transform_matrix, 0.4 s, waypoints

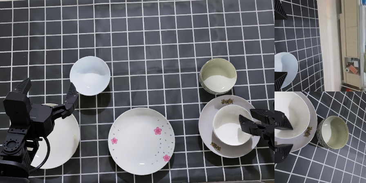R 250 -317 59, 42 29 -86, 40 -91 -11, 33. L 368 225 148, 80 -14 -59, -16 -99 1, 108. Camera 150 9 1040, 19 -1 -98, -5 -100 0
right matrix: 0.814 0.400 0.421 0.250 0.297 -0.910 0.290 -0.317 0.499 -0.111 -0.860 0.059; gripper: 0.033
left matrix: 0.580 -0.162 0.798 0.368 -0.083 -0.987 -0.140 0.225 0.810 0.015 -0.586 0.148; gripper: 0.108

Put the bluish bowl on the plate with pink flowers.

right matrix: 0.814 0.401 0.421 0.251 0.297 -0.910 0.290 -0.321 0.499 -0.111 -0.859 0.090; gripper: 0.034
left matrix: 0.663 -0.195 0.723 0.380 -0.068 -0.977 -0.201 0.221 0.746 0.084 -0.661 0.138; gripper: 0.061
